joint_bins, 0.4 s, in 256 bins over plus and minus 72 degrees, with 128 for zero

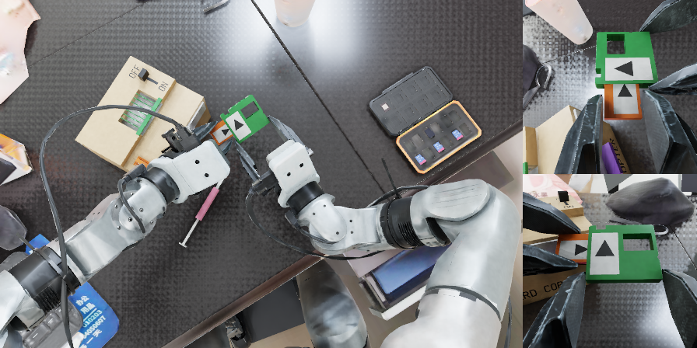R joints -49 -51 102 -4 53 -44 -56, 322 -98 96, 96 26 -14, 26 -96 1, 53. L joints -77 48 -93 -3 -47 4 2, 335 -48 108, 45 -77 -45, -86 -23 -46, 25. Camera 142 -47 720, 19 -6 -98, -35 -94 -1

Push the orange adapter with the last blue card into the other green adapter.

128 128 128 128 128 128 127 41 128 128 128 128 128 128 128 119
